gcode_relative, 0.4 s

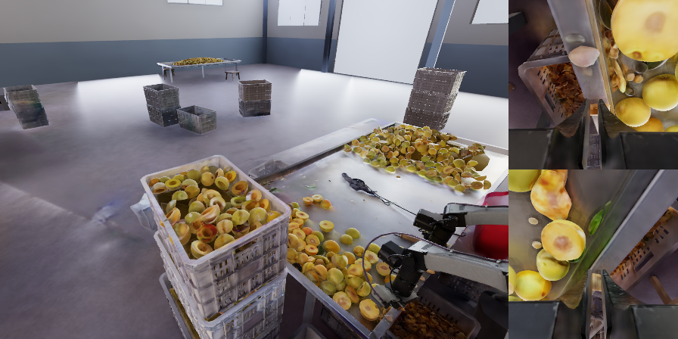R 334 -92 75, 13 -17 -98, -84 -54 -2, 10. L 296 200 76, 1 21 -98, 99 -13 -2, 8. Camera 111 913 915, 73 -49 -48, -55 -83 0

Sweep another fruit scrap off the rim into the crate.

T1 G91 G1 X-1.2 Y0.1 Z-0.6 A0.1 B0.3 C0.0 S8.4
T2 G91 G1 X0.5 Y0.9 Z-1.0 A0.0 B0.0 C0.4 S8.1
